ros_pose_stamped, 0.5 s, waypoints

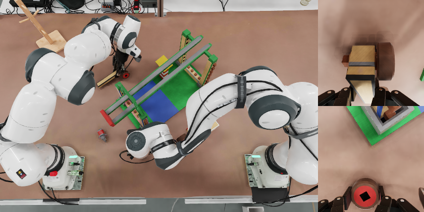R 31 111 13, 0 0 -100, 11 -99 0, 52. L 501 283 33, -41 41 -82, -86 -48 18, 32. Camera -87 15 1036, 35 1 -94, -1 -100 -1
right_pose: {position: {x: 0.0314, y: 0.1114, z: 0.0128}, orientation: {x: 0.999, y: 0.054, z: 0.000, w: 0.002}}
right_gripper: {position: 0.0520}
left_pose: {position: {x: 0.5011, y: 0.2828, z: 0.0332}, orientation: {x: -0.809, y: 0.504, z: 0.293, w: 0.068}}
left_gripper: {position: 0.0321}

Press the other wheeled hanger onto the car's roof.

right_pose: {position: {x: 0.0314, y: 0.1114, z: 0.0228}, orientation: {x: 0.998, y: 0.055, z: -0.004, w: 0.002}}
right_gripper: {position: 0.0124}
left_pose: {position: {x: 0.4991, y: 0.2828, z: 0.0432}, orientation: {x: -0.809, y: 0.504, z: 0.293, w: 0.068}}
left_gripper: {position: 0.0005}
